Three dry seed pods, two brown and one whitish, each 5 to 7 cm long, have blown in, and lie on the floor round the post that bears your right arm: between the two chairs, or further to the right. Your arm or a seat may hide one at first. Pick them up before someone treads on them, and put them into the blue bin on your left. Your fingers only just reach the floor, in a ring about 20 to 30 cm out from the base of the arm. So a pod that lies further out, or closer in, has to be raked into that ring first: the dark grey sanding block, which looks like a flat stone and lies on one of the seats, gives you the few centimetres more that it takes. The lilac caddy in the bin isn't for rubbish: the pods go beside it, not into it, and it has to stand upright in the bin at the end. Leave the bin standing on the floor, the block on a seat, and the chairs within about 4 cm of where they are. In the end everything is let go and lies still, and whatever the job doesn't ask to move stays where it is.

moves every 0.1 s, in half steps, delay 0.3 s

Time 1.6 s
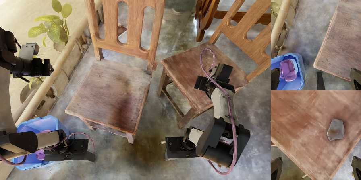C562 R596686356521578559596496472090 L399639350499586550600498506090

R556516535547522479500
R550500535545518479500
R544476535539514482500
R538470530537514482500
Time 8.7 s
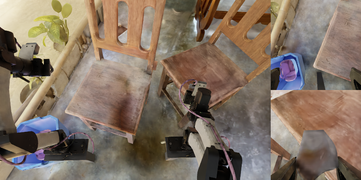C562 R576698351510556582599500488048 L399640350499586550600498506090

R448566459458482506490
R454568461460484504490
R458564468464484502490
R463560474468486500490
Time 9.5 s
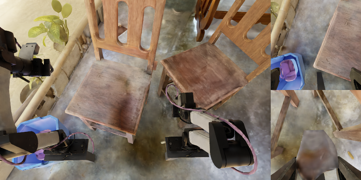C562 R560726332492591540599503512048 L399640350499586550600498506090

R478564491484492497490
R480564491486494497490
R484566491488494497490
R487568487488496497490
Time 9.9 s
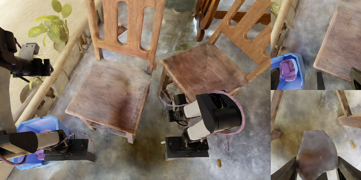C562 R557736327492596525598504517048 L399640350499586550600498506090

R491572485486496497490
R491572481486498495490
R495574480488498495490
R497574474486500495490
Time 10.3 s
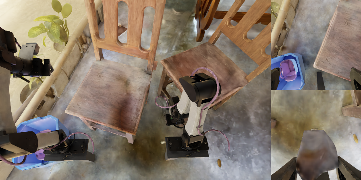C562 R556748323494599513598504521048 L399640350499586550600498506090

R502576470486500495490
R504574466484502495490
R506574462482500493490
R506574460482502493490
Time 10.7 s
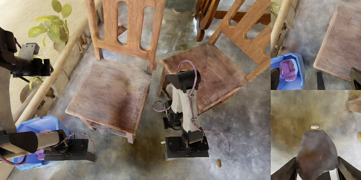C562 R555762321495600506597503523048 L399640350499586550600498506090

R506574458480500493490
R509574450478502491490
R511574449476502491490
R513574445476502491490
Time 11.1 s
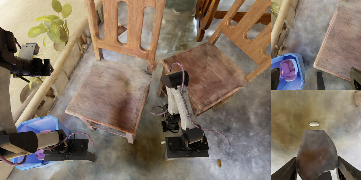C562 R555777317497600499597503523048 L399640350499586550600498506090

R515572443477500489490
R516570437475500489490
R518570435475500489490
R520570435477502489490
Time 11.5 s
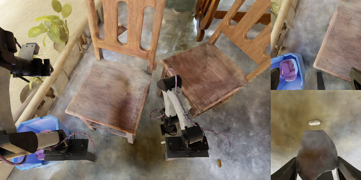C562 R555791315499600494597502522048 L399640350499586550600498506090

R519542441478502491490
R517536441478502491490
R515532447480500491490
R515540449482500491490
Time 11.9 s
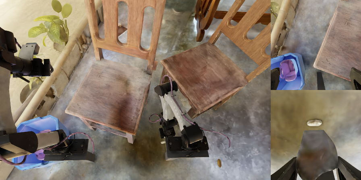C562 R556803311501600490597502523048 L399640350499586550600498506090

R517522445482500491490
R517514445480502491490
R515512451482502491490
R514514457484502493490
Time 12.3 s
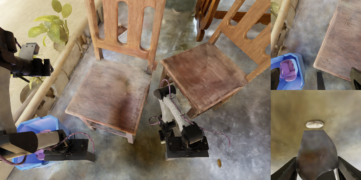C562 R556811310501599489597501523048 L399640350499586550600498506090

R515512453484500493490
R517508451482500493490
R515508455484502493490
R514508457484500493490
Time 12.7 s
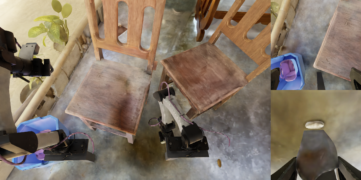C562 R556815308502599488597501523048 L399640350499586550600498506090

R515508455484500493490
R515502455484500493490
R514496457484500493490
R512492461484500493490
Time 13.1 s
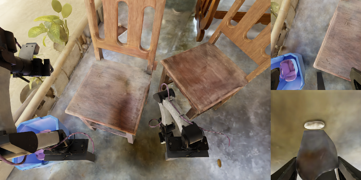C562 R557818307501599488597501523048 L399640350499586550600498506090

R512490463484500493490
R512490463484500493490
R512490461484500493490
R512490465486502493490
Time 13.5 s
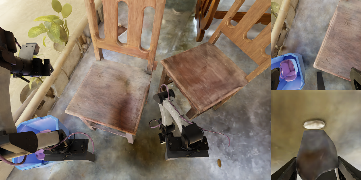C562 R557819307502599488597501523048 L399640350499586550600498506090

R510492470488502493490
R509494478490502495490
R507494484494500498490
R504496492
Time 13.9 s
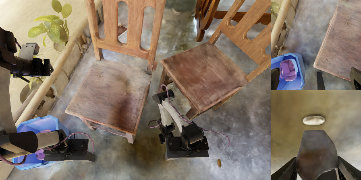C562 R557818304503599484597500523048 L399640350499586550600498506090

R502498496
hold
hold
hold
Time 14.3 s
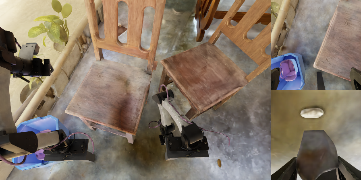C562 R558818302505598481597500522048 L399640350499586550600498506090

R503512488490502497490
R503524474480504495490
R504540468474506495490
R504544464470506494490
R506530466474506495490
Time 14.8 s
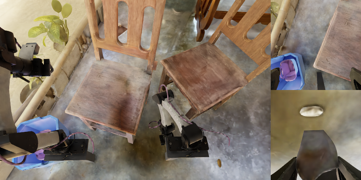C562 R558819301505597478597500522048 L399640350499586550600498506090

R503524474480506495490
R503520482484506497490
R500524492488504497490
R500520498492504500490
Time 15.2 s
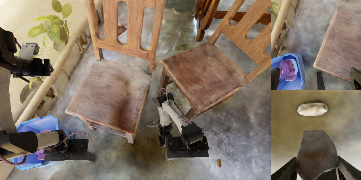C562 R559825298507595468598500521048 L399640350499586550600498506090

R500516500494502500490
R500516500
R498516502
R498518504
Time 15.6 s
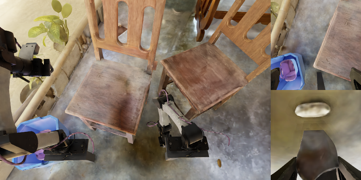C562 R558829298507594466598500520048 L399640350499586550600498506090

R498514502
R498508500
R500504496
hold
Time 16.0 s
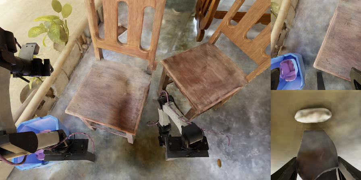C562 R558831299507594465598500519048 L399640350499586550600498506090

hold
hold
hold
hold
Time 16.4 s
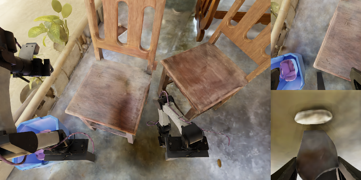C562 R558832299507593465598500519048 L399640350499586550600498506090

hold
hold
hold
hold
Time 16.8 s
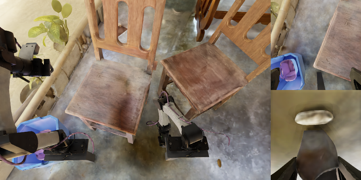C562 R558832299507593464598500519048 L399640350499586550600498506090

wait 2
R502496506492500500490
R501492510482500497490
R501492520478500497490
R499492524478498497490
R498494528482498497490
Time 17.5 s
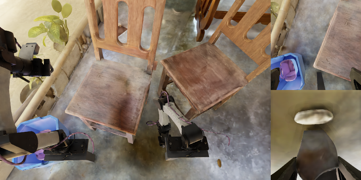C562 R558832299507592462598500519048 L399640350499586550600498506090

R498494530488498497490
R500494534492496498490
R500494540494494498490
R497494552496492498490
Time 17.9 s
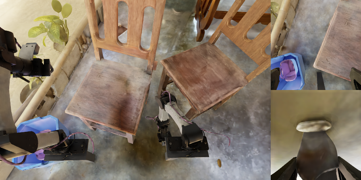C562 R557832304508588453598501518048 L399640350499586550600498506090

R495494560498490498490
R496496566500488496490
R496496570502486496490
R496496572506484496490
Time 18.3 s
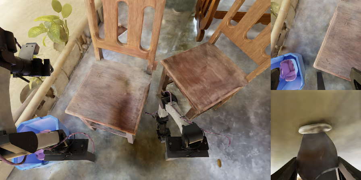C562 R556831311507587451598502519048 L399640350499586550600498506090

R496496570508484496490
R494498568510484499490
R490498574512486499490
R490502574516488499490
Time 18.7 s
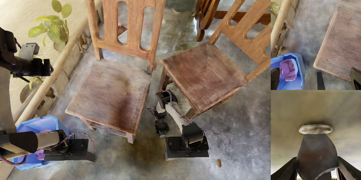C562 R554831323509588453597503525048 L399640350499586550600498506090

R488504573518492499490
R488502571526494501490
R486502575534494504490
R486474565544496508490
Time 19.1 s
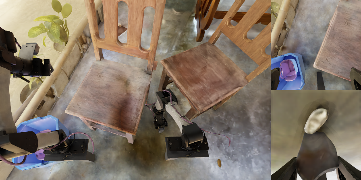C562 R552831331510590457596503528048 L399640350499586550600498506090

R484446567553498513490
R484408571561498517490
R479394591569498522490
R476394609575500526490
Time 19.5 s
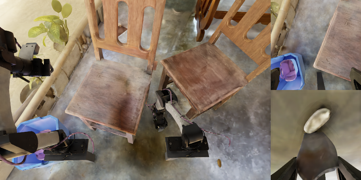C562 R552830331508592463596503529048 L399640350499586550600498506090

R475398615575500526490
R483418587557500521490
R491432556539498514490
R489460547528498510490
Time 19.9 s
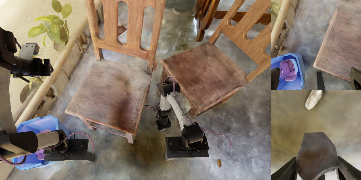C562 R553812329502598480595504530048 L399640350499586550600498506090

R489476545522498507490
R485488551520498505490
R485488549518498505490
R487488545516500505490
